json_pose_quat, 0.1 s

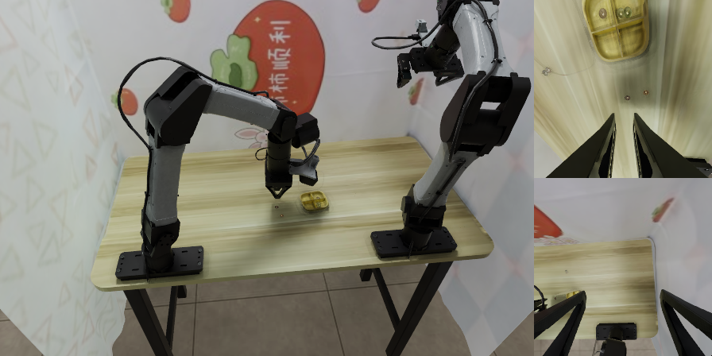R 268 -357 312, 46 0 -89, -1 -100 -1, 98. L 168 11 63, 10 0 -100, -99 9 -10, 25. Camera -529 105 724, 75 -7 -66, -10 -100 0
{"right": {"position": [0.268, -0.357, 0.312], "rotation": [0.001, -0.972, 0.007, -0.236], "gripper": 0.098}, "left": {"position": [0.168, 0.011, 0.063], "rotation": [0.034, -0.675, 0.736, -0.034], "gripper": 0.025}}

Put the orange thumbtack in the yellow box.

{"right": {"rotation": [0.001, -0.972, 0.007, -0.237]}, "left": {"position": [0.166, 0.015, 0.054], "rotation": [0.001, -0.649, 0.760, -0.033], "gripper": 0.026}}
